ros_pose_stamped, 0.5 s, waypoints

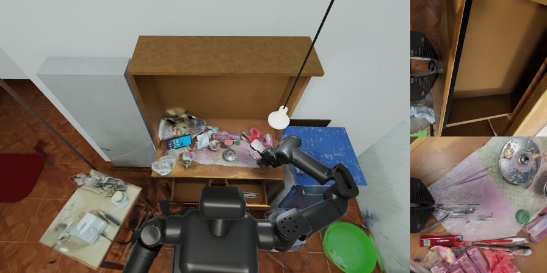R 452 -262 60, 32 8 -95, 72 -67 18, 4. L 189 147 -72, 49 -50 -71, 0 -82 58, 20. Camera -128 31 1230, 54 3 -84, 3 -100 -2
right_pose: {position: {x: 0.4523, y: -0.2615, z: 0.0595}, orientation: {x: 0.898, y: 0.407, z: 0.163, w: 0.028}}
right_gripper: {position: 0.0043}
left_pose: {position: {x: 0.1888, y: 0.1468, z: -0.0718}, orientation: {x: 0.922, y: 0.078, z: 0.244, w: 0.292}}
left_gripper: {position: 0.0196}

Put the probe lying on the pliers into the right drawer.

right_pose: {position: {x: 0.3326, y: -0.2003, z: 0.0392}, orientation: {x: 0.789, y: 0.602, z: 0.116, w: -0.044}}
right_gripper: {position: 0.0000}
left_pose: {position: {x: 0.1888, y: 0.1468, z: -0.0719}, orientation: {x: 0.922, y: 0.078, z: 0.243, w: 0.292}}
left_gripper: {position: 0.0056}
